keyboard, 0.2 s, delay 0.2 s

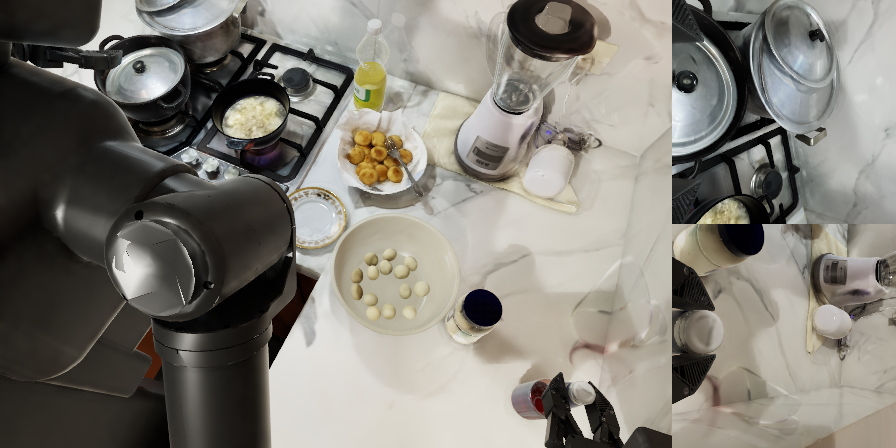R 344 681 63, 27 59 76, 94 0 -33, 36. L -461 618 711, 50 58 64, 77 2 -63, 103. Camera 870, -1 90 44, 100 1 0

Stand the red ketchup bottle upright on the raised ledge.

R> d20 r93 s18 e3 x36
